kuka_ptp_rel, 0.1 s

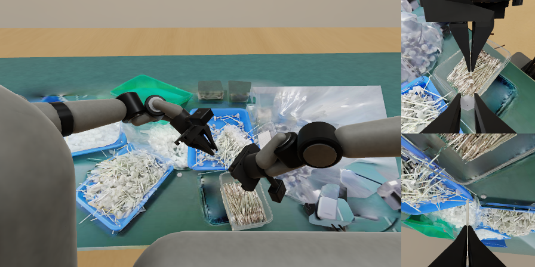R joints -70 54 -97 -126 -114 -25 -21, 373 -26 160, 42 41 -81, -81 57 -13, 1. L joints -53 46 -68 -87 26 -28 -71, 413 30 198, -41 -72 -56, -80 58 -15, 13. Torso joints 640. Base. Camera 64 61 621, 70 0 -72, 0 -100 0

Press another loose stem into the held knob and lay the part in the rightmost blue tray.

R: PTP_REL {A1 -0.05, A2 0.00, A3 0.00, A4 0.15, A5 0.00, A6 0.02, A7 0.12}
R: GRIP(0.0)
L: PTP_REL {A1 0.00, A2 0.00, A3 0.00, A4 0.00, A5 -0.16, A6 0.15, A7 0.00}
L: GRIP(7.8)
